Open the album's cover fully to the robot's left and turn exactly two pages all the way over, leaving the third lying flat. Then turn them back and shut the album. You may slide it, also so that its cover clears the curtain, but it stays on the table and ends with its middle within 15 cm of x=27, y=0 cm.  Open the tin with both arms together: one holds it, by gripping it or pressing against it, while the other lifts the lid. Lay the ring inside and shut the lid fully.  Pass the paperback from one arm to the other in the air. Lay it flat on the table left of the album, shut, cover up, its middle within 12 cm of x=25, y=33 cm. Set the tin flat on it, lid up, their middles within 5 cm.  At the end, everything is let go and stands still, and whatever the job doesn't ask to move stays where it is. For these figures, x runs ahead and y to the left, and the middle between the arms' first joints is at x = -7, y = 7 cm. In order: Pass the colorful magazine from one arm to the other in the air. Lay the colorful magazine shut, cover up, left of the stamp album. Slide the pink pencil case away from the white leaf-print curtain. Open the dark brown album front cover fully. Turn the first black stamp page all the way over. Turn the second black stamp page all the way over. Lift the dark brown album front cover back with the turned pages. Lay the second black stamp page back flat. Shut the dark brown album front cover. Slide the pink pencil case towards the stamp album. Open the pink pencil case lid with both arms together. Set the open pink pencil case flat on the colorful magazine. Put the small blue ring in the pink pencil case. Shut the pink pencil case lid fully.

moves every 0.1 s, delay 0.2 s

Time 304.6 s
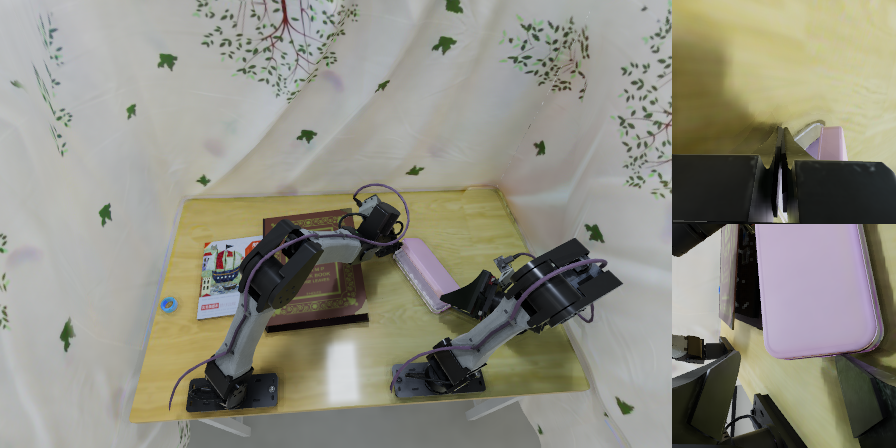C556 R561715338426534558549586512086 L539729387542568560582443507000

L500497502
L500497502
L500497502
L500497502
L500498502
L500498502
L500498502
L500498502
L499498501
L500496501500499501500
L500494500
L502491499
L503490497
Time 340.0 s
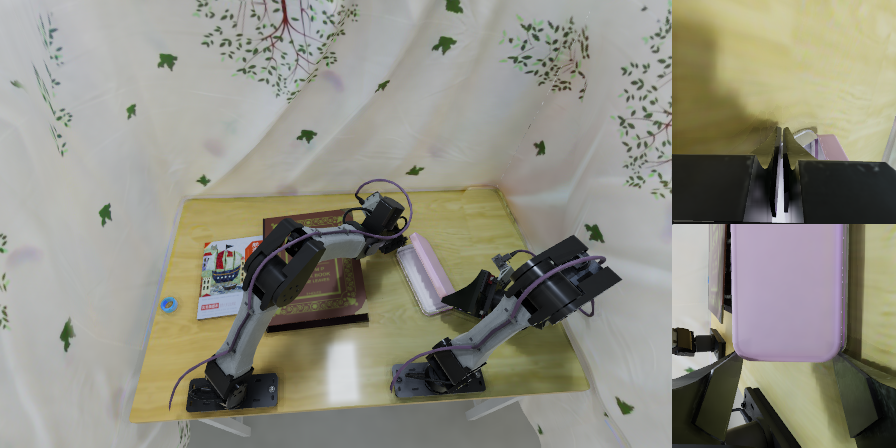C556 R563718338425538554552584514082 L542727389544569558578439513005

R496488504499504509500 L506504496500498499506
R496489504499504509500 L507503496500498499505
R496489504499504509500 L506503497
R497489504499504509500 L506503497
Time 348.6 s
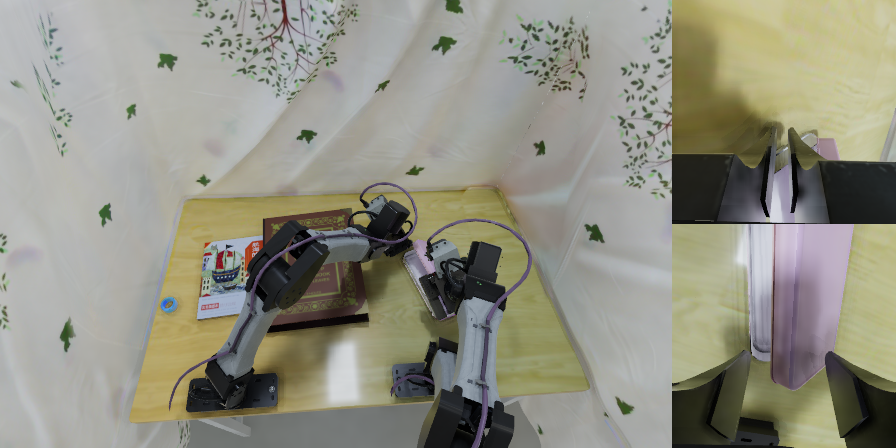C556 R562715339493585552592485537068 L545728387544569557578439513010

R507495513505501496500
R505496510504501498500
R503497506503501499500
R501498503
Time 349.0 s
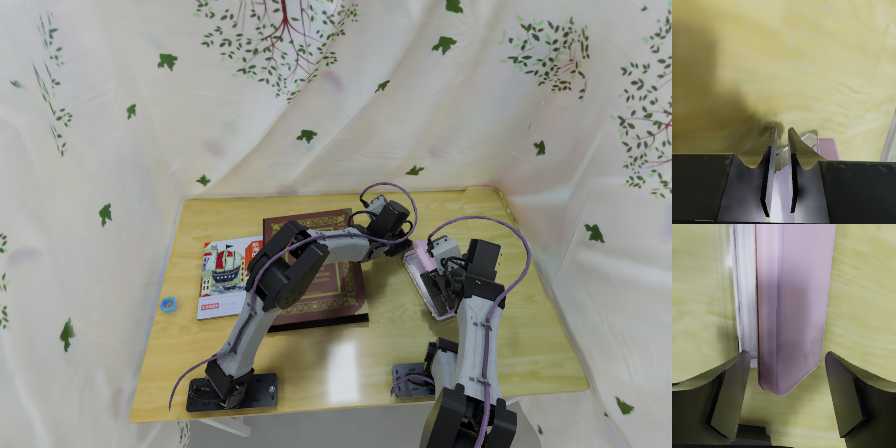C556 R564714342497584555591481535068 L545728387544569557578439513010

hold
hold
hold
hold
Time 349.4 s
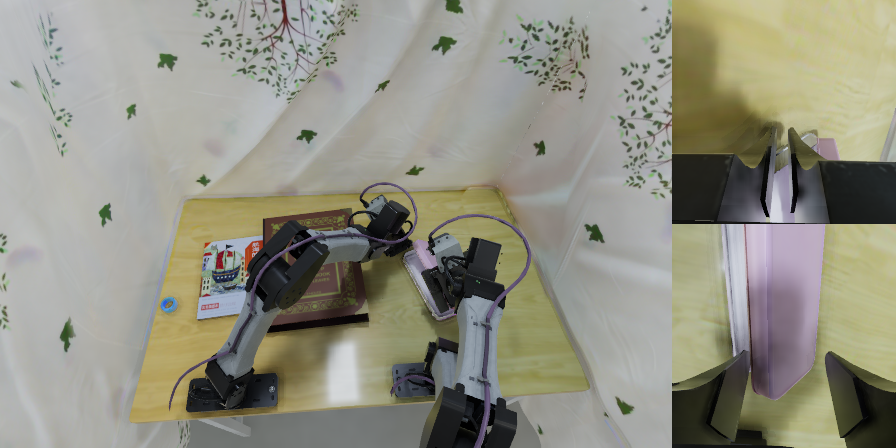C556 R564714343498583556592479534068 L545728387544569557578439513010

R500500500
hold
R500500501500501500491
R499501502501501500491
R498503503500501500487
R496505504500501500492
R496505503500500500486
R496505503500500499491
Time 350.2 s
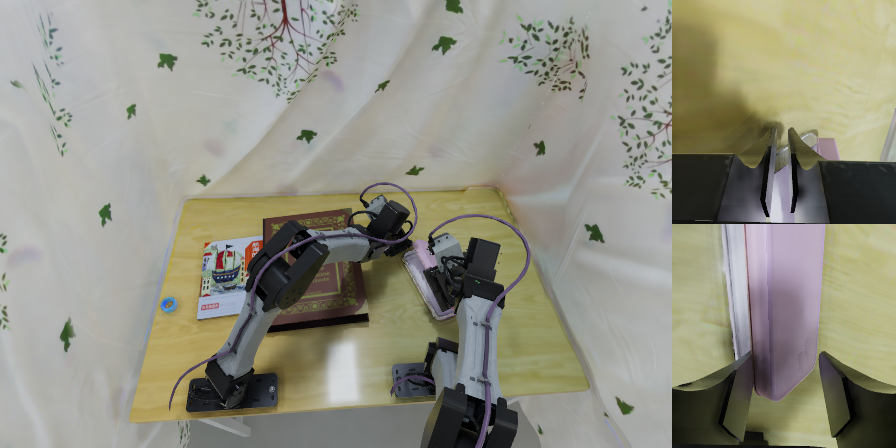C556 R564714343498582557592479534054 L545728387544569557578439513010

R499501503500500499484
R500498503500499499489
R504494503500499500488
R506492503499499500490
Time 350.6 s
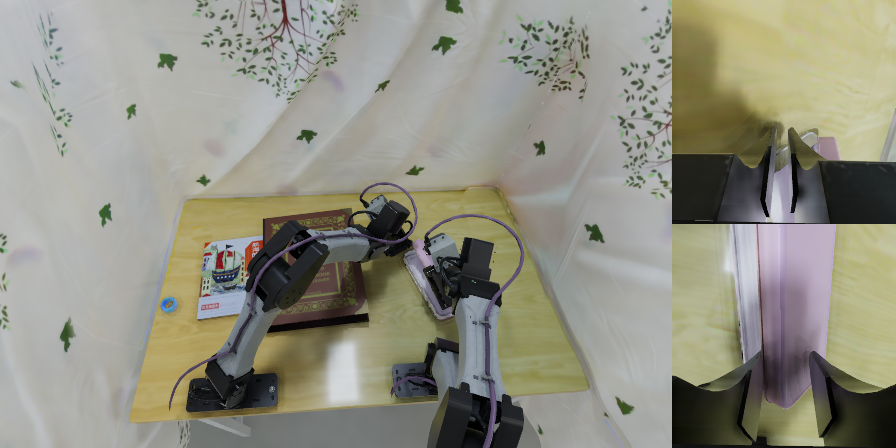C556 R562715344498582556592479534038 L545728387544569557578439513010

R507490504499498500485
R507490504498498501488
R506491503498497503486
R505492502498496504489
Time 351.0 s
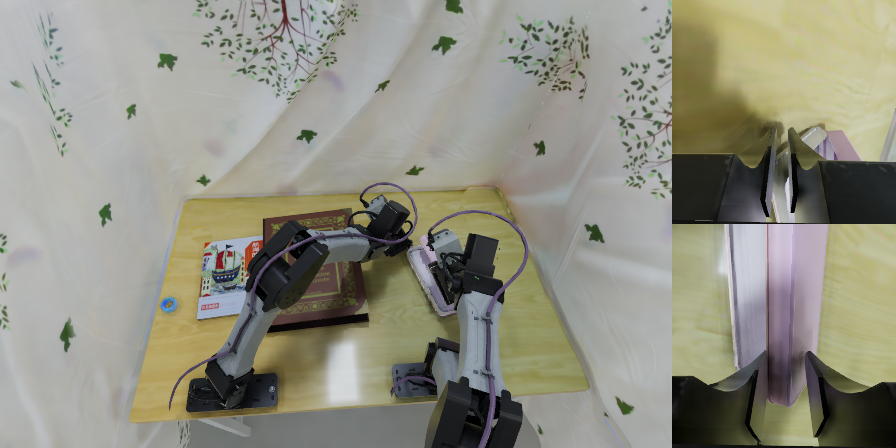C556 R565713346500582558592477533030 L545727387545569557578439513010

R504493501497495506489
R501495500496495509492
R500496500495495511493
R498497499495495513495
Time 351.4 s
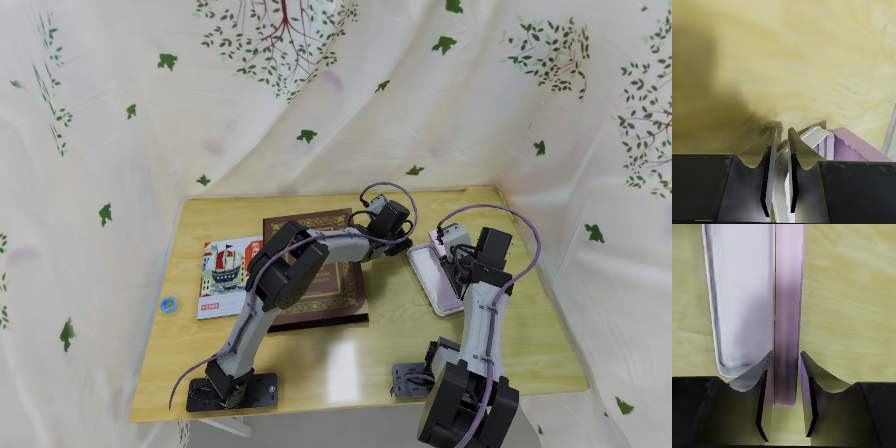C556 R570710348501582557592477531020 L545727387545568558578438513010

R498498498495496511495
R499499497495497510500
R496499497496496507506
R495499496497496506500
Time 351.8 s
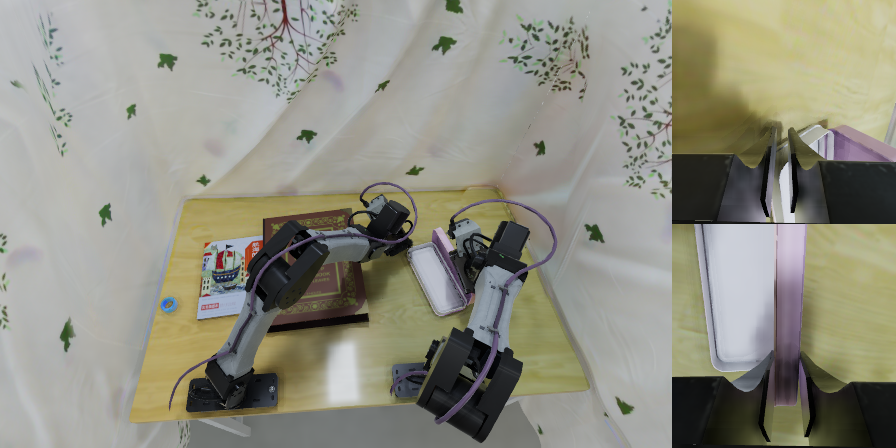C556 R573710349493584554594488531019 L545727387545568558578438513010

R494499495497496504500
R493498495498497504500
R494498496498497503500
R494498496498497503500
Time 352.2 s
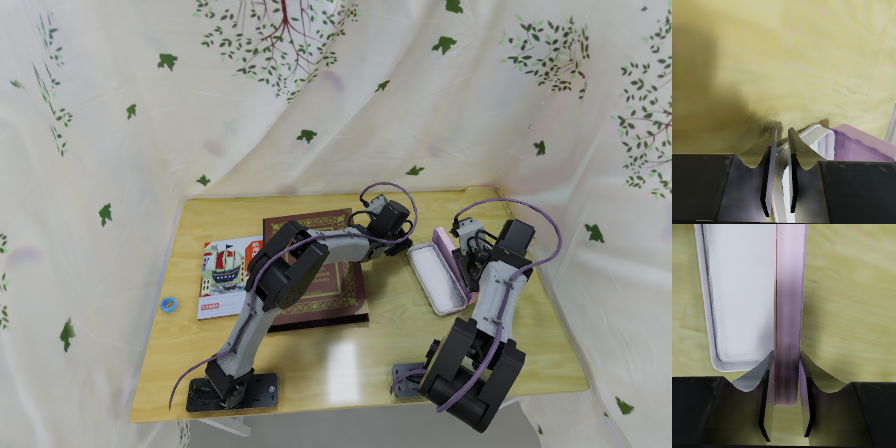C556 R573710349491584553594490532019 L545727387545568558578438513010

R495498497498497503500
R496498498499498502500
R497498499
R499498500
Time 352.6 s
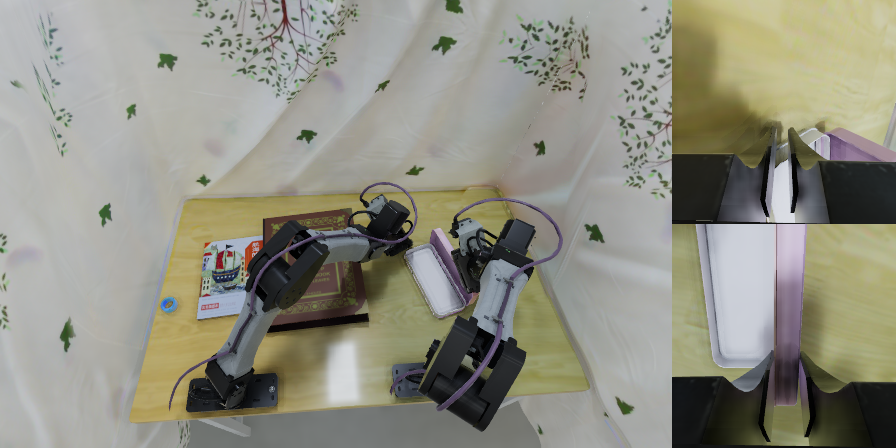C556 R572710349488585552594493534019 L545727387545568558578438513010

R500498501
R500498501
R501498502
R501499502
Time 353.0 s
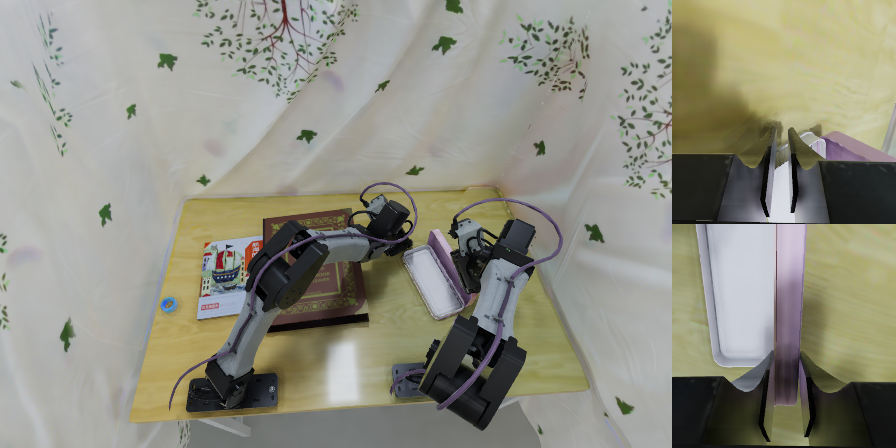C556 R572710348487585551594494535019 L545727387545568558578438513010

R501499502
R501499502
R500499501
L499500500
L498500499
L494494499
L490489500
R501499500 L482483497499500501500
L475481495
R500499502500501500500 L461484485498497506506
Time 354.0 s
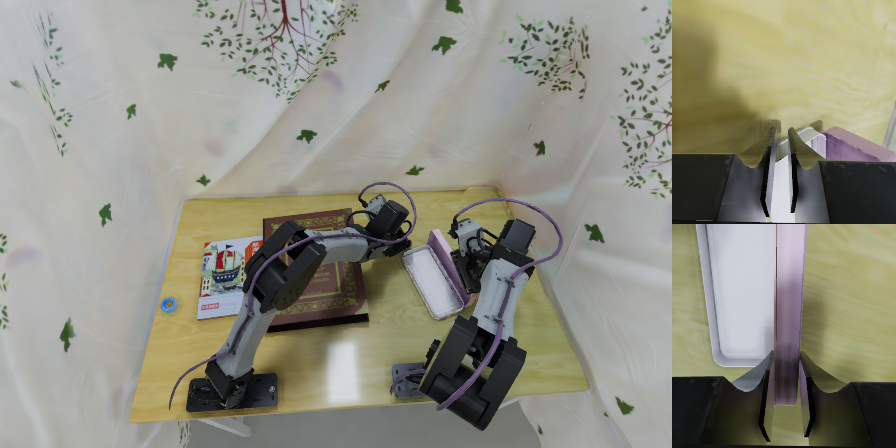C556 R572710348487585551594494535019 L544725386545569557578439513010

R500499503500502500500 L453488476496496510506
R496499505 L448490467495494517507
R494499508 L445490464494492522500
R491499511 L443489462494490526507
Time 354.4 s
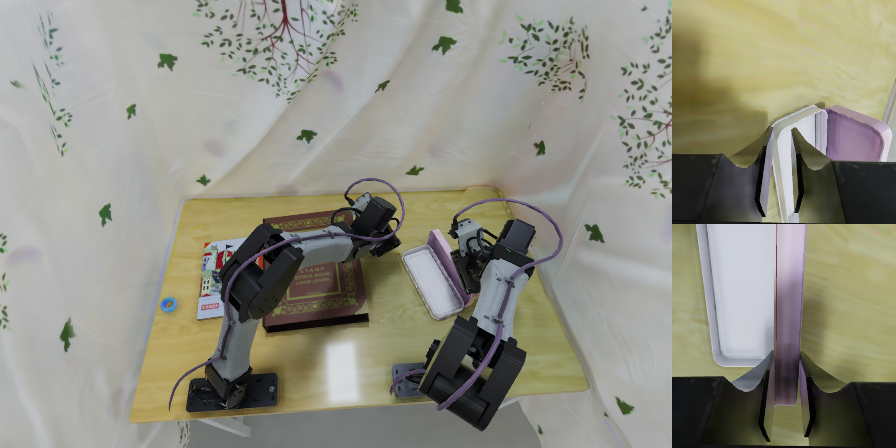C556 R571710348486585551594494534019 L533717380541572556579441517016

R491499513502503498500 L441491459493489529505
R493501513502503497500 L445492458493489528507
R495503513502503497500 L447492460494488528500
R498506509501503497500 L457490470496490522500
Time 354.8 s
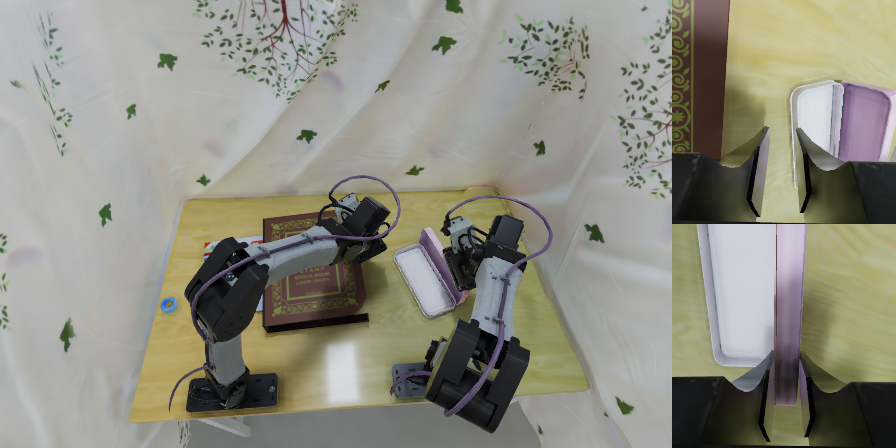C556 R566710350484585550593497536019 L519708370524579556587457524024

R500508506500503497500 L468487480498492517500
R502509504500503498514 L480489492500494511500
R503509502500503498505 L487493498501495508500
R504509501499503498500 L491497501502496506500
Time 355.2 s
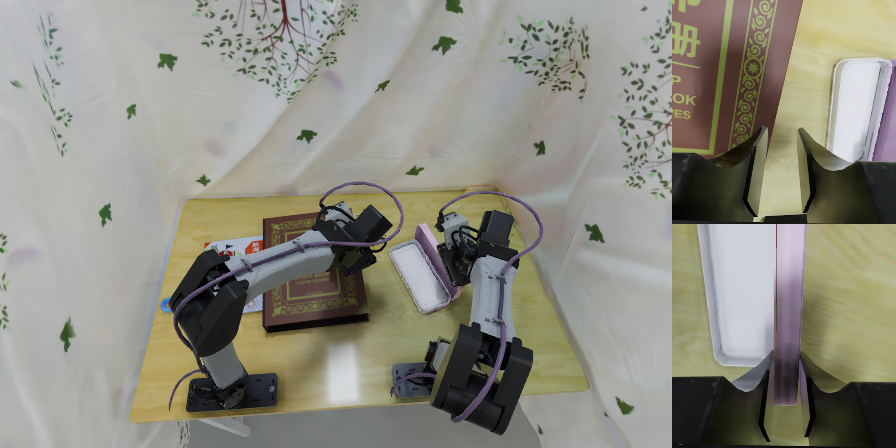C556 R564709352484584551593495537019 L509705360507584554591473530027

R503509500499502498495 L494498502502497505500
R503509499498502498500 L496497503502498504500
R500500500500500500500 L500500500500500500500
R500500500 L500500500
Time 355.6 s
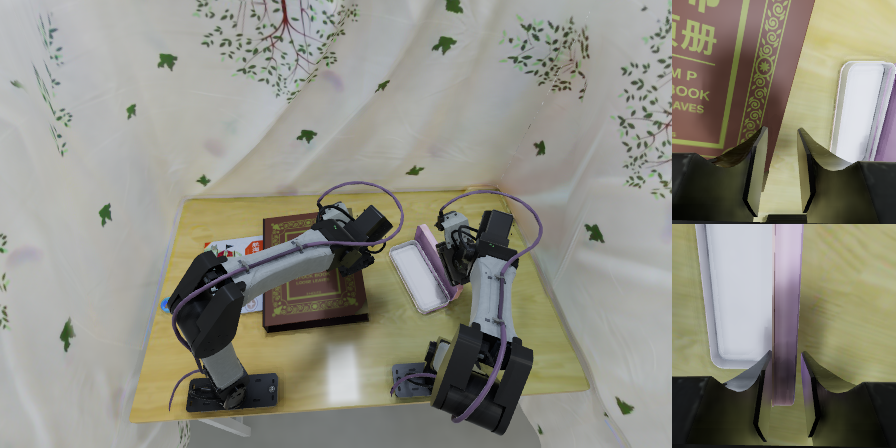C556 R564709353485584552593495536024 L507704359502584554592477533027

hold
hold
L499502499
L499503499
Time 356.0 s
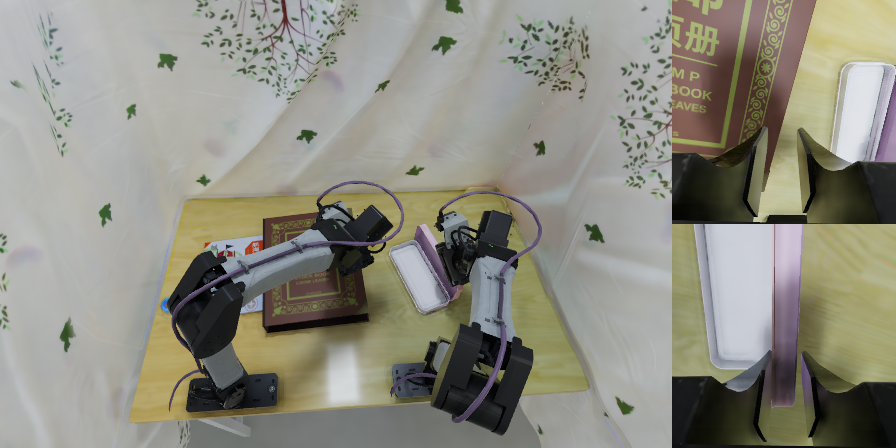C556 R564709353485584552593495536024 L507703359502584554592477533027

L499503498
R500499500500500500528 L500503498
R500500500500500500528 L500503498
R500499500500500500517 L500503498
L499503499
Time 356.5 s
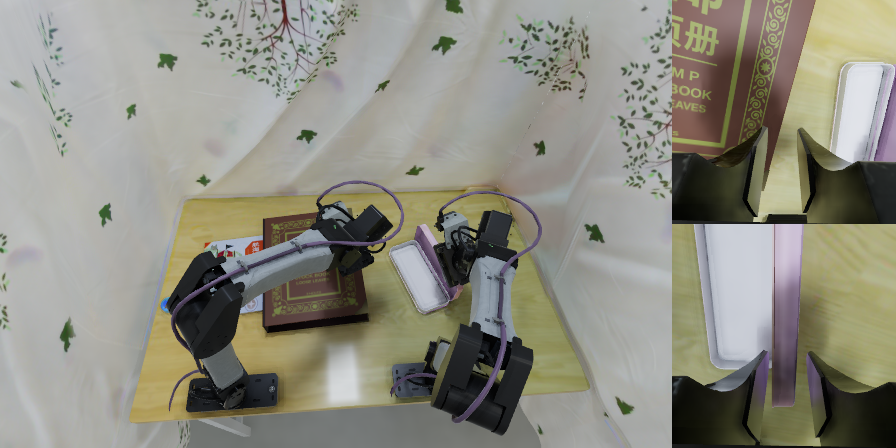C556 R564709353485584552593495536042 L507703359502584554591477533027

L500502499
hold
hold
hold
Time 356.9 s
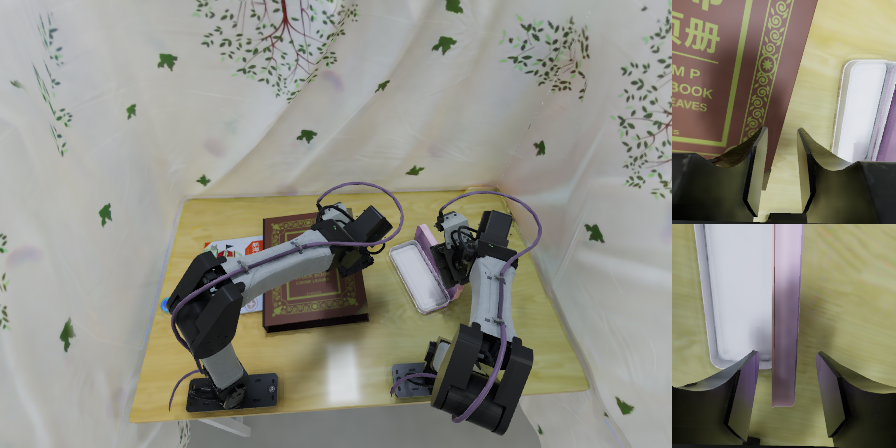C556 R564709353485584552593495536051 L506704359502585553592477533027

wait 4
R499500497499499501500
R497500494498499501500
R497493490497498501500
R497485488497497501500
R499473486498497501500
R501467484499497501500
R506466478499502502500
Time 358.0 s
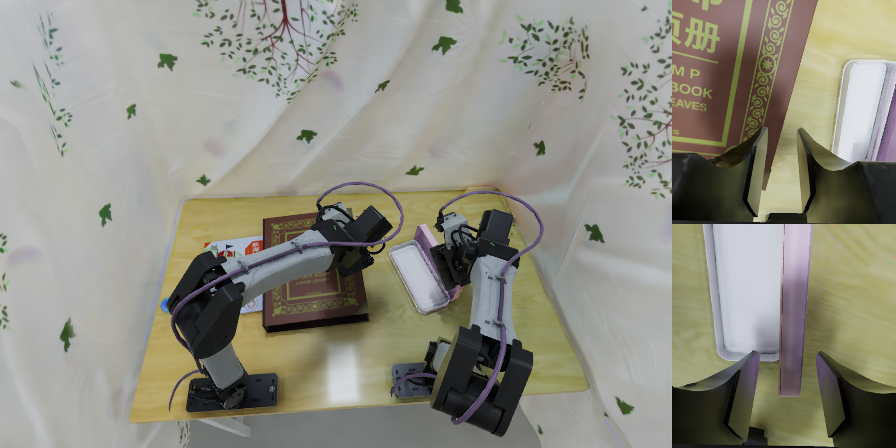C556 R564707351484585550593496536051 L506704359502585553592477533027

R509469473498507502500
R517476468498518503500 L500500500500499501500
R523481466497527504500 L500501500500498502500
R529488466497536505500 L507503500500497503500
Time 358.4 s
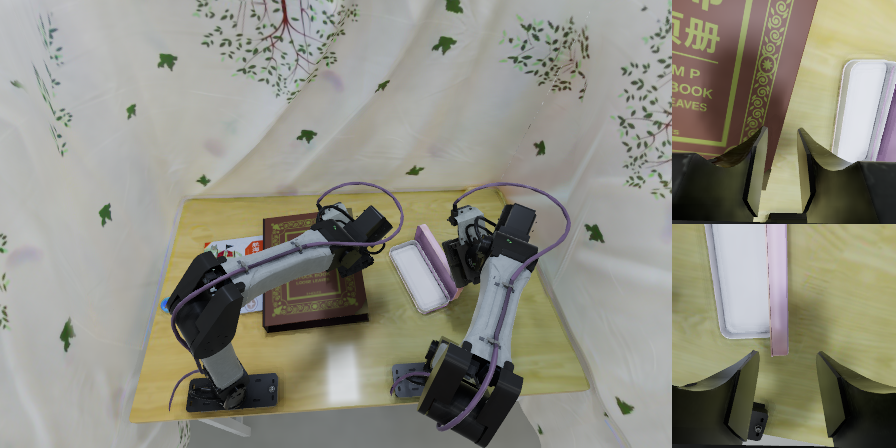C556 R568695346489584552596495529051 L506704359502585553592477533027

R532492467496542505500 L515504499499497505500
R535495467495546504500 L528506500499497507500
R538495467495549504500 L534511500498497509500
R540494467495550503500 L537515500498497510500
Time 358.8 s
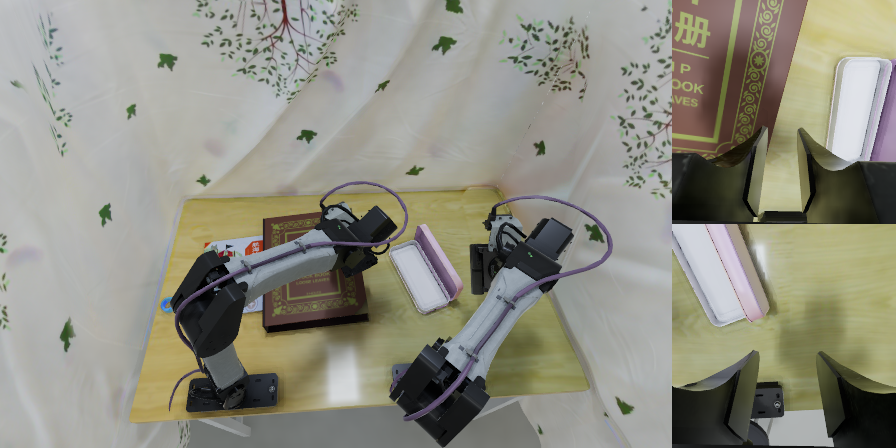C556 R578691336505585553600499493051 L511703359503584554591476533027

R541494467495550503500 L536515500498496510500
R536496471495543503500 L536519502499496510500
R531498475496537503500 L534524502499496510500
R522500482496526502500 L526533502499497511500
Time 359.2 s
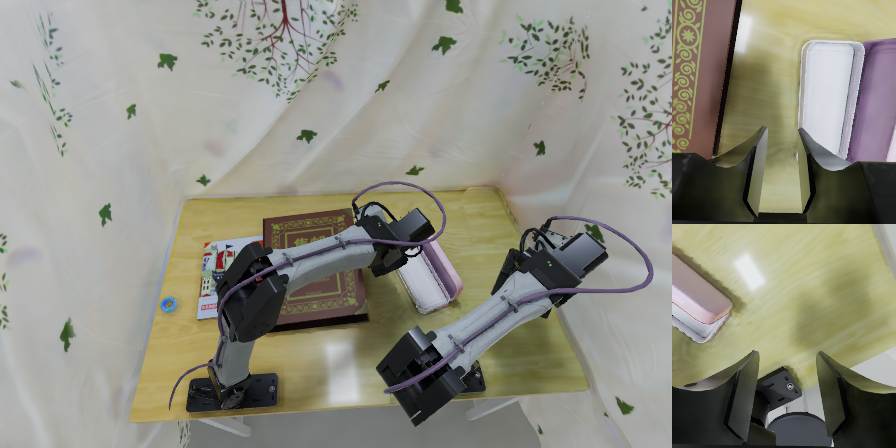C556 R589688327526587543584501446051 L527704359501585553592478533027

R516499487497518500500 L518539502499497511500
R511499493498510500500 L507539501499497511500
R508500495498507499500 L501536501499498510500
R507500496498505499500 L497526500500498508500
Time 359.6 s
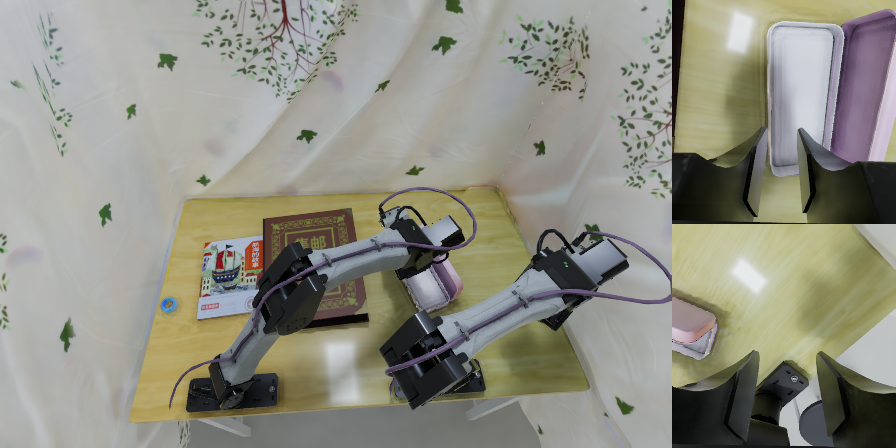C556 R595688322533588533569502427051 L539712360498585553593482533027

R507500496498504499500 L496517501500498507500
R506500497498503499500 L496511501501498506500
R506500497498502499500 L496511501501499506500
R504500498 L494513500500499507500
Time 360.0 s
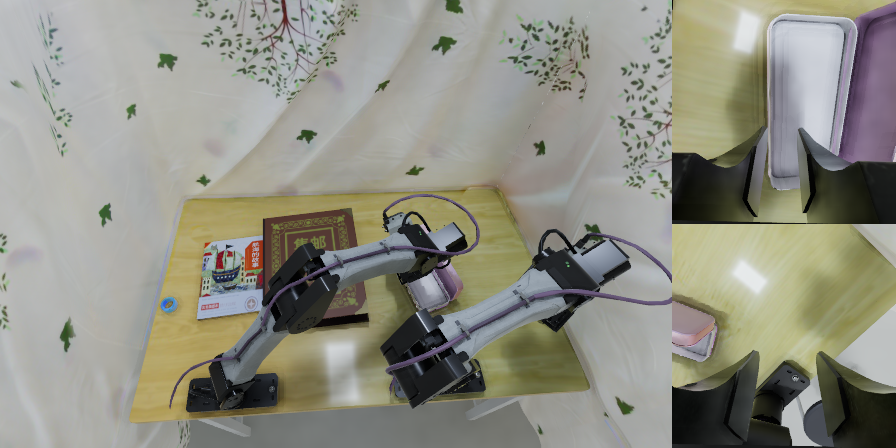C556 R595688321533589532567502425051 L540717360495585552593484534027

R503499499 L494513499500499507500
R502499500 L494512498500499506500
R502499501 L494507498500499504500
L496502500
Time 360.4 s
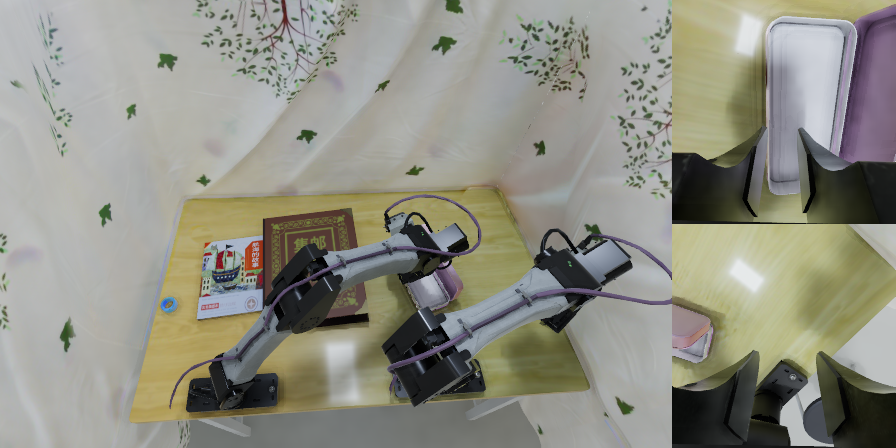C556 R596688321534589530565500424051 L540718360492585553593487535027

L498500501
hold
hold
hold
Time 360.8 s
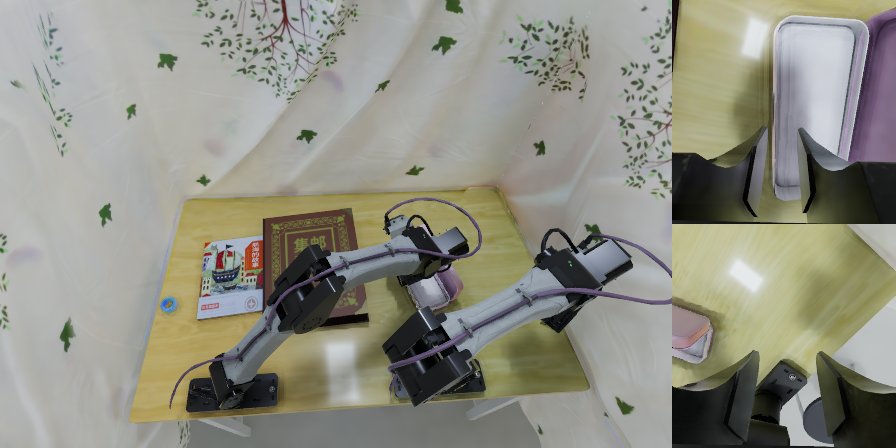C556 R596688321534589530565500424051 L539719360490584553593489535027

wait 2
L500500500
L499501500
L498503499499500501500
L497506498
L497510497498500503500
L496515496498500504500
L496518496498500505494
L496516497498500505494
L498512497498500504500
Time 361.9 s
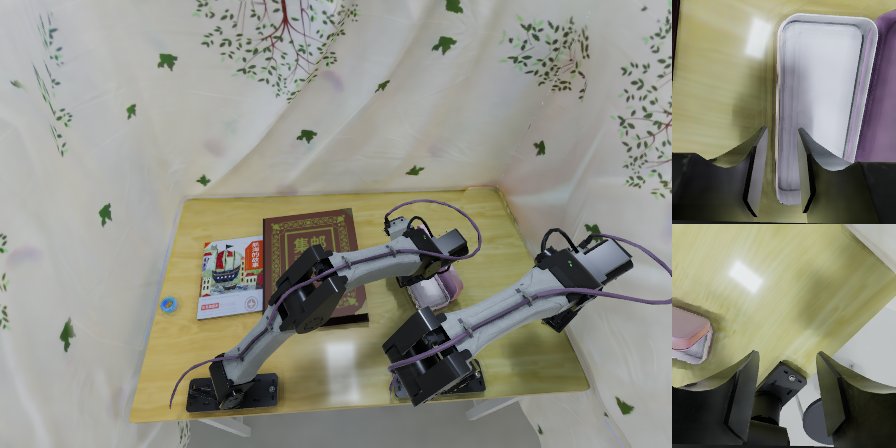C556 R596688321535589530565500424051 L538722359488584552593492535026

L500508498
L500504499
L500501498
hold
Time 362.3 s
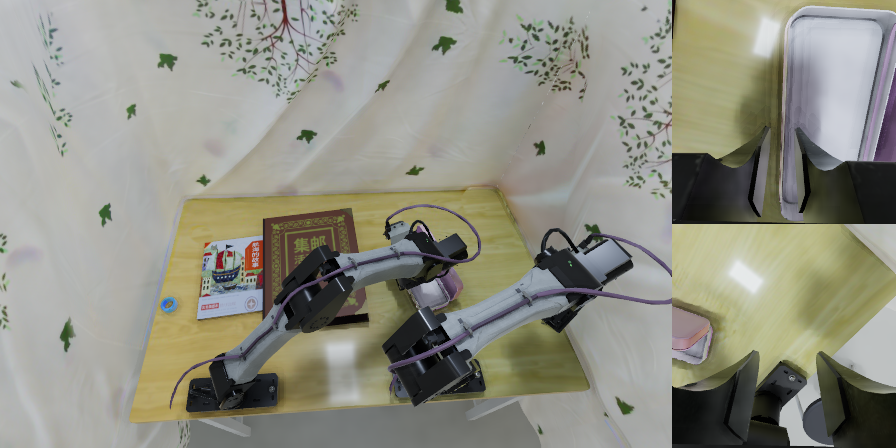C556 R596688321535589530565500424051 L537726359485585551593496536022

hold
hold
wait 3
L501501499
L501501500500500500495
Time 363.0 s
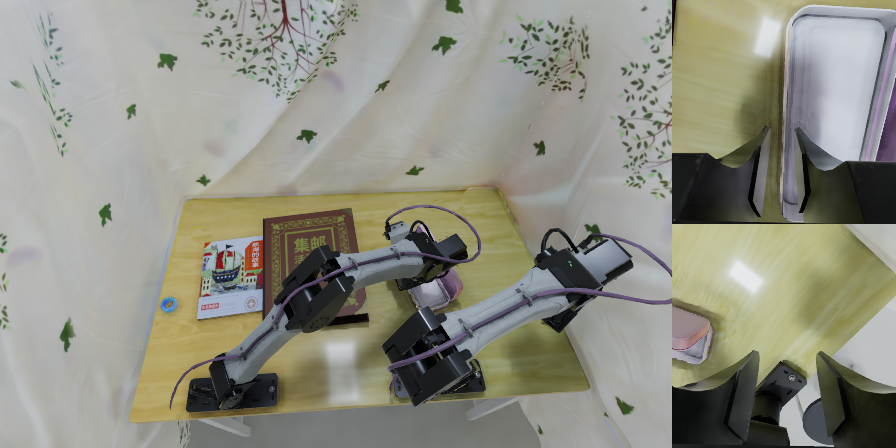C556 R596688321535589530565500424051 L537726359484585550593496536022

L500502500500500500495
L499502500500500500485
L499502500500500500488
L499502500500500500489
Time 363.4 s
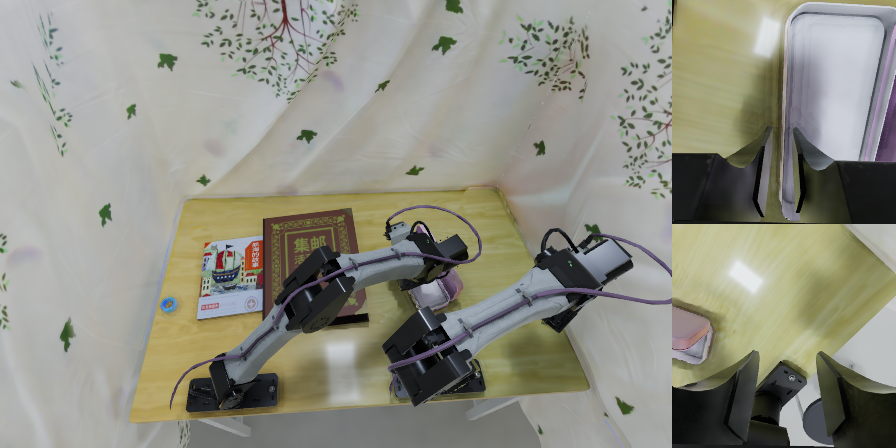C556 R596688321535589530565500424051 L538726358484585550593496536014

L499502500
L499502500
L499502500
L499502500
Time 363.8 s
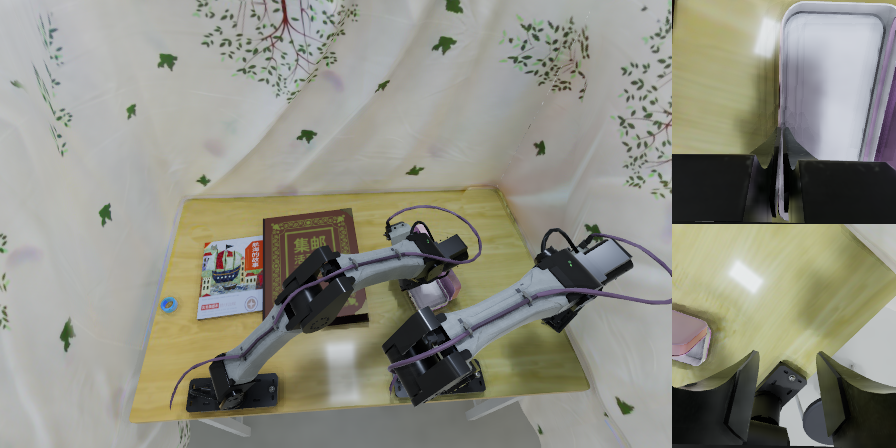C556 R596688321535589530565500424051 L538726359484585550593496536002

L499502500
L499502500
L499502500
L499502500
L499502500
L499502500
L499502500
L499502500
L499502500
L499502500
L499502500
hold
L499502500
L499502500
L499502500
L498501499
L496500498499500502499
L494490497
L492480496
L488467495499501501499
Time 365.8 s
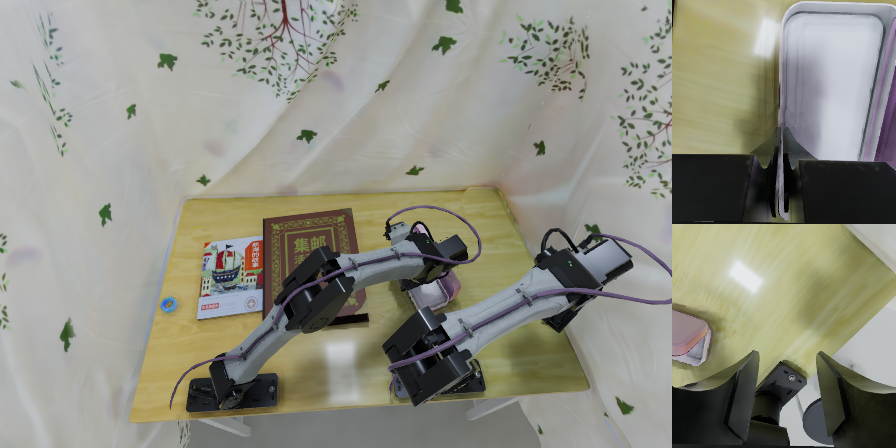C556 R596688321535589530565500424051 L538726358485585551593496535002

L485454493
L483442492500501499499
L483431492502501496499
L480427491503501494499
L475429489502501495499
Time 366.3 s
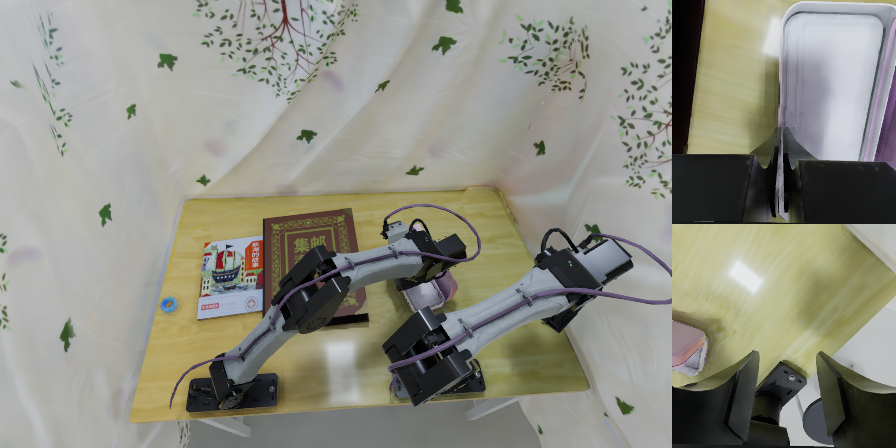C556 R596688321535589530565500424051 L534722357482585549593500536002

L466435489502502496499
L459440488501503497499
L448448491501504498499
L442452497501505497499
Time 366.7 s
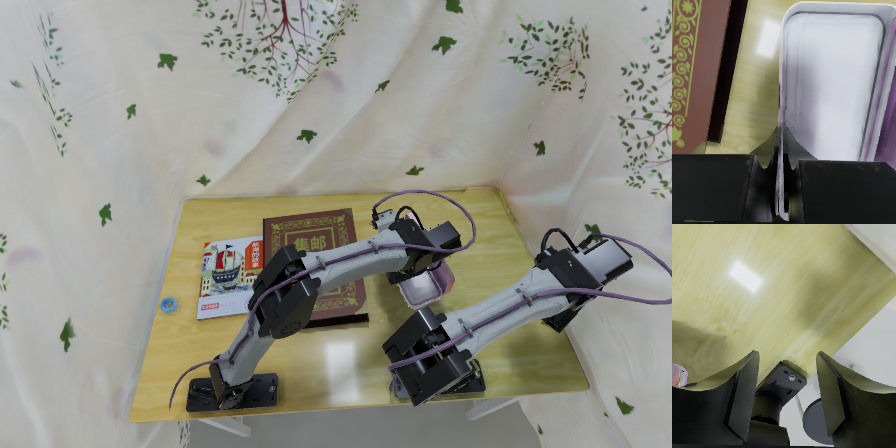C556 R596688321535589530565500424051 L527706353485585551594495535002

L438461502501507497499
L440467505501508496499
L444474508501510495499
L447478509502512494499
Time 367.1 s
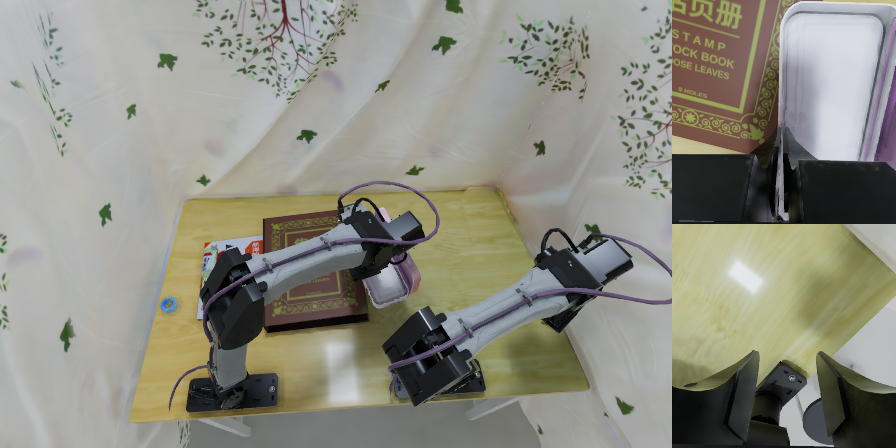C556 R596688321535589530565500424051 L505696352482585550594500533002

L448481510502513494499
L449481511503514494499
L450480513503515494499
L450481514504515494499
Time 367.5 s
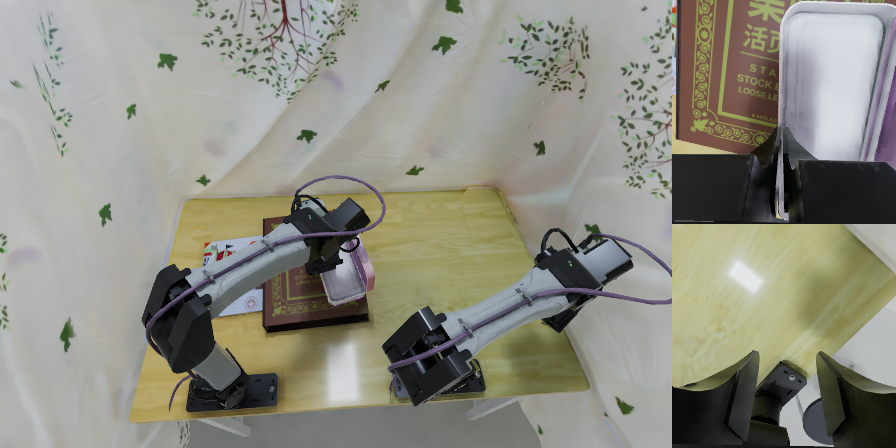C556 R596688321535589530565500424051 L482695354483586548596503529002

L450482514505516494499
L451482514506516494499
L452481516507517494499
L452480518508518495499
